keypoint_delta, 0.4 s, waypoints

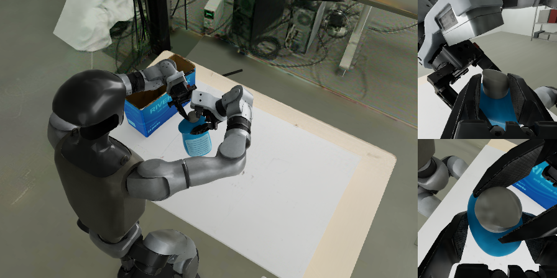R -41 881 663, -72 69 5, 5 -2 100, 57. L -43 836 663, 47 11 -88, -88 13 -45, 31. Camera 1083, 0 82 57, 100 0 0

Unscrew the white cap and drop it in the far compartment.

R500499500503499539499500464 L474503480582490547521499528
